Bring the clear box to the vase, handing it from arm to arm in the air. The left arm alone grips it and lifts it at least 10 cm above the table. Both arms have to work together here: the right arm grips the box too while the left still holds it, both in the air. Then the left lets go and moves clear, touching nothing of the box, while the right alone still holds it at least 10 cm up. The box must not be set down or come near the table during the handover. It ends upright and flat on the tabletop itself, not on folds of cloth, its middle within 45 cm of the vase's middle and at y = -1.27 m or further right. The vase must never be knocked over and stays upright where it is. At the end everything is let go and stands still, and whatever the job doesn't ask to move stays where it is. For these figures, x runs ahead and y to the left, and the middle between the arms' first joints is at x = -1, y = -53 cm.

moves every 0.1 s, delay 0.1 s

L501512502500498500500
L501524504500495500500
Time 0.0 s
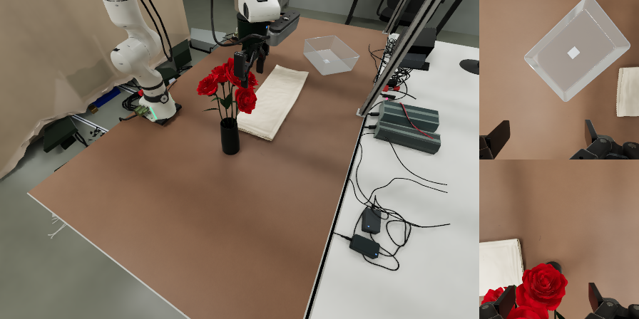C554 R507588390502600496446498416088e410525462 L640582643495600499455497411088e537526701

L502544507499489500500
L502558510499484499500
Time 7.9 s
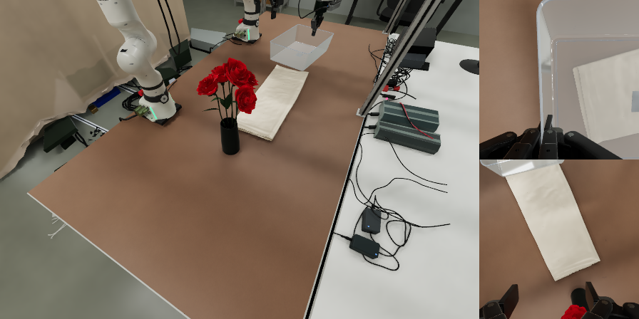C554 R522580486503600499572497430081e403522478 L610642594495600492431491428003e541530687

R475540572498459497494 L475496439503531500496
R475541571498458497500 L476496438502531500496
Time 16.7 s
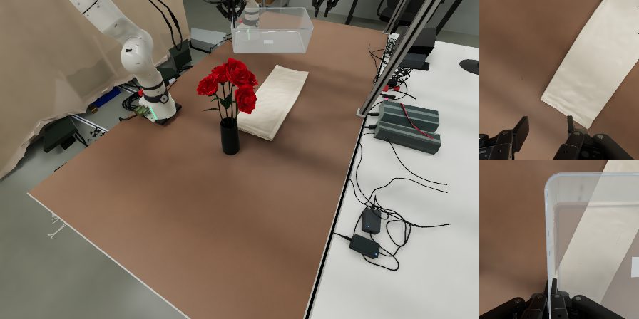C554 R488588504507600499600493495003e369523476 L602603559494600498401494487050e551542669

R476428449502504499496 L502501503
R475433443501504499496 L502501502
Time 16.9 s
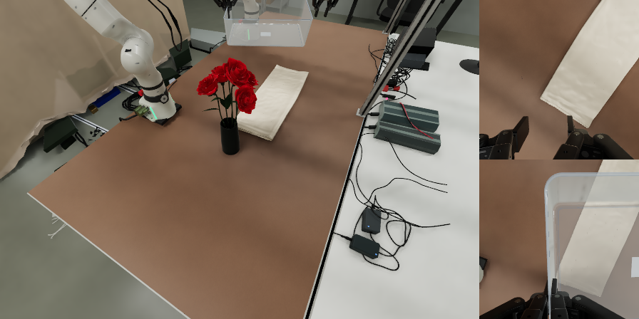C554 R485579498507600499599493492003e365524476 L602603560494600498401494487050e551542669

R474438437500505499496 L503502500
R472446431499505499496 L502502498
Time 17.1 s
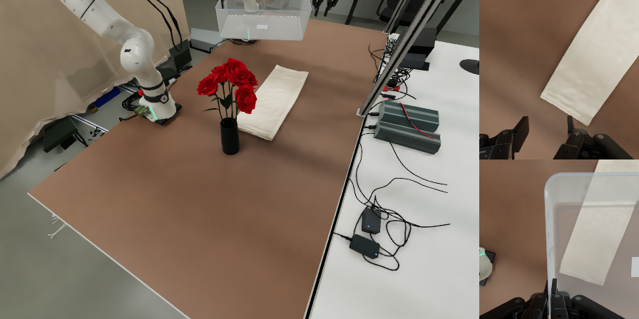C554 R480569490507600500599493488003e361525475 L602603561493600499401493488050e551542669

R470452427499505499496 L501502497
R468461423499505499496 L500502497
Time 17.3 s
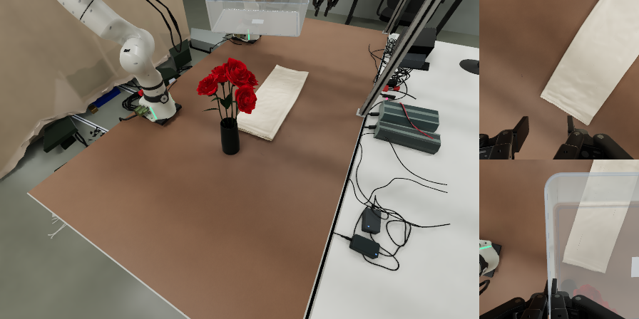C554 R474561480507600500598493484003e358527474 L603603561493600499401493488050e551543668

R467468420500504499496 L500501498
R466477418500504499496
